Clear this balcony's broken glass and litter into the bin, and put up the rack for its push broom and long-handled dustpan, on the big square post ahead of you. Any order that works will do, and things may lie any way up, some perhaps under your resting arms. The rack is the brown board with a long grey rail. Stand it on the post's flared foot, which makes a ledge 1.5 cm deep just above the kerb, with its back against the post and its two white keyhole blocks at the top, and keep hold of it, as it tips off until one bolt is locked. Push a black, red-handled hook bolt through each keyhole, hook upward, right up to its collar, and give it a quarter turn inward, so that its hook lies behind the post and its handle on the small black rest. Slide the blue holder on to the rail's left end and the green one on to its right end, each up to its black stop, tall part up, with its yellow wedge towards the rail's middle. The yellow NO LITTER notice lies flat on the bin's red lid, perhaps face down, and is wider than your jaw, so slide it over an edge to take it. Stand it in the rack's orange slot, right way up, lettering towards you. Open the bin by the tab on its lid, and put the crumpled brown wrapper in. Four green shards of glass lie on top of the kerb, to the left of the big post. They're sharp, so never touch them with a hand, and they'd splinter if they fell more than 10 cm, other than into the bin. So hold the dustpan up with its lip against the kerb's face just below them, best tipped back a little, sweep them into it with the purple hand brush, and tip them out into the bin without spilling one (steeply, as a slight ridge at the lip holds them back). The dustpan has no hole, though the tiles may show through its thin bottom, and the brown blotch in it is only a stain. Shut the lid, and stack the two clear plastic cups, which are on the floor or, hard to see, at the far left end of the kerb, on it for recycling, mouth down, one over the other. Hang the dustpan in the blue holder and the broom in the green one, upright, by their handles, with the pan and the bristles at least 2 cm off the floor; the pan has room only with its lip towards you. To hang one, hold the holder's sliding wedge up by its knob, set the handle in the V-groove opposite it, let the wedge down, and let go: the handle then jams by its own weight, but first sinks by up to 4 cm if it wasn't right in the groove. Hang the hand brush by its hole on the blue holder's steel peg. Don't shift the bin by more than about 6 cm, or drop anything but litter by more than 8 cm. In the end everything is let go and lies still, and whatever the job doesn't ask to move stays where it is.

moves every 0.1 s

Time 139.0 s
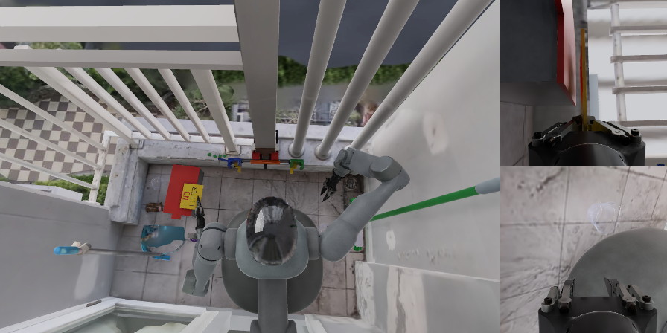C575 R574905311463576446510446417039e617770309 L395921321486501599500400501004e419841204

R479490502498503506480 L502475505503502502497
R471487501496505509490 L505471503504505503497
R467485501496505511500 L506467502504506504497
R480491501498503507500 L504476503503504503497
R480490502498503506500 L509478502504505504497
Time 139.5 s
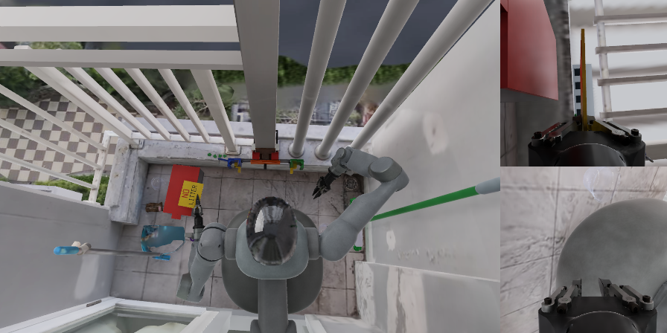C575 R561899312449567446513443419025e617772309 L397911321494497600505400498004e415836199

R472486501497504508500 L515476500505508506497
R467484502497504510500 L517473499506510506497
R479490500498503507500 L511481500504506504497
R480489501499503506500 L516486500504506504497
R473484502499503507500 L525487498505509506497
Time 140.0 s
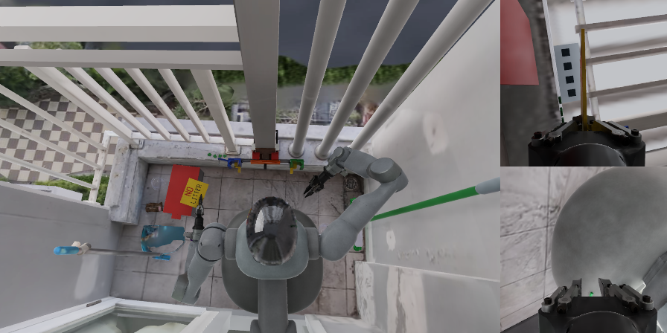C575 R548892313437557447515442420025e618774308 L406903319508491599513401490004e411833198

R467481501499503509500 L527486498505510506497
R479488500500502506500 L515490499503506504497
R480488500500502504500 L518491498504506504497
R474483502500503505500 L526490497505508506497
R469478503500503507500 L529492497505509506497
